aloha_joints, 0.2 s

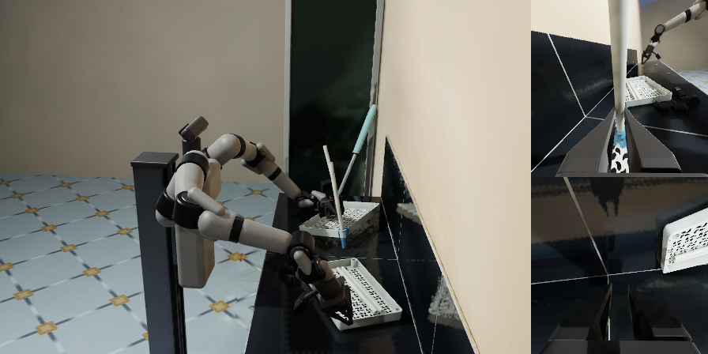R joints -62 72 -58 -86 -85 -45 -2, 541 -392 124, 52 8 -85, 1 99 11, 25. L joints -38 65 -65 -73 83 -55 -72, 504 254 126, 36 -93 8, -92 -36 -17, 13. Torso joints 577. Base. Camera 497 -1552 925, -14 93 -34, 99 15 0
[-0.663, 1.129, -1.130, -1.275, 1.442, -0.959, -1.264, 0.15, -1.084, 1.254, -1.017, -1.494, -1.490, -0.777, -0.039, 0.28, 0.577, 0.000, 0.000, 0.000]

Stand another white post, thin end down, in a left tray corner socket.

[-0.660, 1.129, -1.142, -1.275, 1.440, -0.959, -1.262, 0.40, -1.084, 1.254, -1.017, -1.494, -1.490, -0.777, -0.039, 0.28, 0.577, 0.000, 0.000, 0.000]
